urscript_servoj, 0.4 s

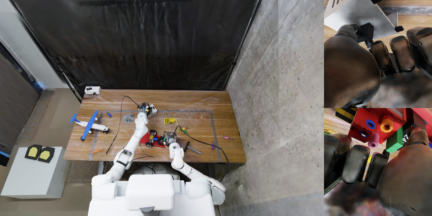R joints -56 -40 -42 -135 -66 -54 37, 447 -80 71, 10 22 -97, -97 26 -4, 49, tips -32 -132 241, -30 -192 242, -7 -144 142, 13 -146 138, 32 -150 128. L joints 23 -5 25 -58 56 31 -10, 755 40 61, 28 -41 -87, 83 56 0, 11, tips -29 158 228, -31 178 229, -12 152 144, 5 158 133, 24 162 123. Camera -106 -29 1373, 55 -2 -83, -2 -100 2
servoj([-0.9718, -0.7009, -0.7414, -2.3475, -1.1468, -0.9391, 0.6454]) # right
rq_move(124) # right
set_thumb([-0.032, -0.132, 0.241]) # right
set_index([-0.030, -0.192, 0.242]) # right
set_middle([-0.007, -0.144, 0.142]) # right
set_ring([0.013, -0.146, 0.138]) # right
set_little([0.032, -0.150, 0.128]) # right
servoj([0.4093, -0.0794, 0.4415, -1.0064, 0.9702, 0.5461, -0.1730]) # left
rq_move(225) # left
set_thumb([-0.029, 0.158, 0.228]) # left
set_index([-0.031, 0.178, 0.229]) # left
set_middle([-0.012, 0.152, 0.144]) # left
set_ring([0.005, 0.158, 0.133]) # left
set_little([0.024, 0.162, 0.123]) # left

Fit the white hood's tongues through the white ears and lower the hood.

servoj([-0.9645, -0.7126, -0.7383, -2.3740, -1.1607, -0.9508, 0.6791]) # right
rq_move(115) # right
set_index([-0.030, -0.191, 0.242]) # right
servoj([0.4461, -0.0390, 0.4643, -1.2160, 1.0186, 0.6179, -0.3331]) # left
rq_move(255) # left
